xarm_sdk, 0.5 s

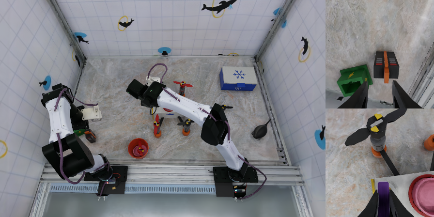R 327 78 165, 57 -2 -82, -5 -100 -1, 10. L 192 392 148, 3 -7 -100, -96 -29 -1, 26. Camera -172 14 950, 49 2 -87, 1 -100 -2
right.set_servo_cartesian([327.1, 78.5, 165.5, -179.6, -34.9, -3.2])
right.set_gripper_position(96)
left.set_servo_cartesian([191.7, 392.0, 147.6, -179.3, -4.4, -72.9])
left.set_gripper_position(244)

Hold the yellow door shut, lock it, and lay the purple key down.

right.set_servo_cartesian([328.1, 77.5, 162.9, -180.0, -35.0, -3.5])
right.set_gripper_position(0)
left.set_servo_cartesian([178.5, 405.6, 145.7, -180.4, 0.3, -74.6])
left.set_gripper_position(253)
